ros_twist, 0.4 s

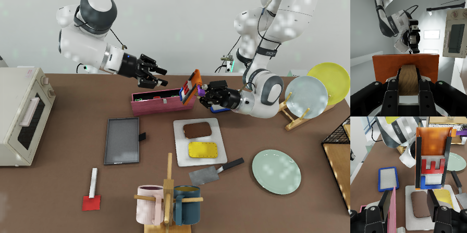R 442 -40 284, -4 89 -45, 100 5 0, 54. L 480 75 262, 6 -92 38, 5 -38 -92, 25. Camera 1059 -28 894, -59 3 -81, 2 100 3

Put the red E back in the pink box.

right_twist: {linear: {x: 0.054, y: 0.061, z: -0.023}, angular: {x: 0.01, y: 0.00, z: -0.01}}
right_gripper: {position: 0.054}
left_twist: {linear: {x: 0.000, y: 0.000, z: 0.000}, angular: {x: 0.00, y: 0.00, z: 0.00}}
left_gripper: {position: 0.000}
